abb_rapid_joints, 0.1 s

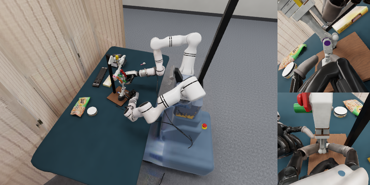R joints 97 -102 -12 -98 12 88 38, 453 -30 139, 34 80 -50, 92 -38 1, 18, tips 14 96 116, 4 117 149, -8 77 94, -25 82 78, -43 76 77. L joints -53 -101 -18 -45 -20 -50 -96, 440 23 87, 95 -23 -21, -31 -74 -59, 22, tips 18 96 115, 44 116 141, 34 76 79, 51 74 70, 61 81 51. Camera 133 785 1053, 15 -63 -76, -97 -24 0
T_ROB_R: MoveAbsJ [97.0,-101.6,-11.6,-97.5,11.8,87.7,38.2], vmax, fine, tool0;
T_ROB_R: g_MoveTo 18.2;
T_ROB_R: Set_thumb [13.9,95.8,115.8];
T_ROB_R: Set_index [4.5,116.5,148.9];
T_ROB_R: Set_middle [-8.0,77.4,93.8];
T_ROB_R: Set_ring [-24.7,81.6,77.5];
T_ROB_R: Set_little [-43.2,75.6,77.1];
T_ROB_L: MoveAbsJ [-53.0,-101.0,-17.7,-45.3,-19.7,-49.6,-95.6], vmax, fine, tool0;
T_ROB_L: g_MoveTo 22.4;
T_ROB_L: Set_thumb [17.9,95.8,114.7];
T_ROB_L: Set_index [44.2,116.4,141.0];
T_ROB_L: Set_middle [34.2,75.6,78.7];
T_ROB_L: Set_ring [51.0,74.4,69.8];
T_ROB_L: Set_little [60.8,80.5,51.3];

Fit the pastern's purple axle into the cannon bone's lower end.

T_ROB_R: MoveAbsJ [96.6,-101.5,-11.9,-97.9,11.5,88.1,38.5], vmax, fine, tool0;
T_ROB_R: g_MoveTo 26.3;
T_ROB_R: Set_thumb [14.0,96.1,115.1];
T_ROB_R: Set_index [4.5,116.1,148.7];
T_ROB_R: Set_little [-43.2,75.6,77.0];
T_ROB_L: MoveAbsJ [-52.5,-100.5,-17.8,-46.6,-19.7,-48.7,-95.2], vmax, fine, tool0;
T_ROB_L: g_MoveTo 27.7;
T_ROB_L: Set_thumb [17.6,96.0,114.1];
T_ROB_L: Set_index [44.2,115.8,140.8];
T_ROB_L: Set_middle [34.2,75.6,78.6];
